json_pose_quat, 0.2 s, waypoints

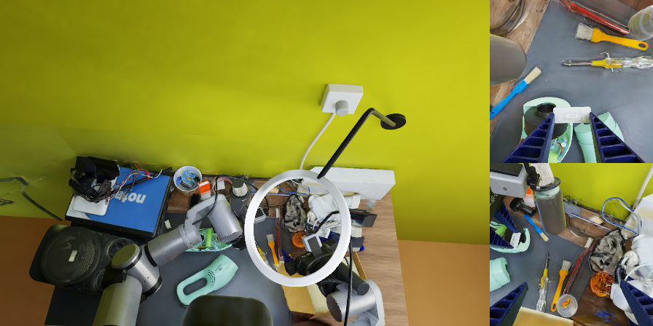R 375 -214 214, 66 41 -62, 52 -85 -1, 103. L 414 -29 118, 12 -22 -97, -87 -49 1, 41. Camera 67 -38 1340, 46 1 -89, 6 -100 2
{"right": {"position": [0.375, -0.214, 0.214], "rotation": [0.122, -0.868, -0.241, -0.417], "gripper": 0.103}, "left": {"position": [0.414, -0.029, 0.118], "rotation": [0.067, 0.857, -0.500, 0.107], "gripper": 0.041}}

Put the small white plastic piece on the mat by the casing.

{"right": {"position": [0.362, -0.215, 0.213], "rotation": [0.133, -0.861, -0.273, -0.408]}, "left": {"position": [0.407, -0.053, 0.112], "rotation": [0.068, 0.824, -0.554, 0.103], "gripper": 0.034}}
